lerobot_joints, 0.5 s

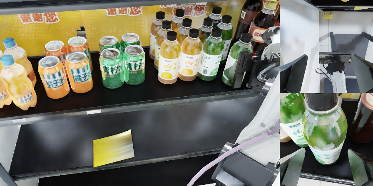R joints -49 105 27 59 -55 -13, 334 -408 60, 97 13 -18, 13 -99 -5, 84. L joints 17 71 101 -93 7 14, 188 276 311, 46 1 -89, 2 -100 0, 87. Camera -164 -32 486, 72 -11 -69, -16 -99 0
{"right_j1.pos": -49.1, "right_j2.pos": 104.8, "right_j3.pos": 26.7, "right_j4.pos": 59.0, "right_j5.pos": -55.4, "right_j6.pos": -12.9, "right_grip.pos": 97, "left_j1.pos": 17.4, "left_j2.pos": 70.7, "left_j3.pos": 100.6, "left_j4.pos": -93.4, "left_j5.pos": 7.1, "left_j6.pos": 14.3, "left_grip.pos": 100}

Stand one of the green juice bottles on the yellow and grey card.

{"right_j1.pos": -46.5, "right_j2.pos": 107.3, "right_j3.pos": 29.5, "right_j4.pos": 59.6, "right_j5.pos": -54.7, "right_j6.pos": -14.1, "right_grip.pos": 97, "left_j1.pos": 17.4, "left_j2.pos": 70.7, "left_j3.pos": 100.6, "left_j4.pos": -93.4, "left_j5.pos": 7.1, "left_j6.pos": 14.3, "left_grip.pos": 100}
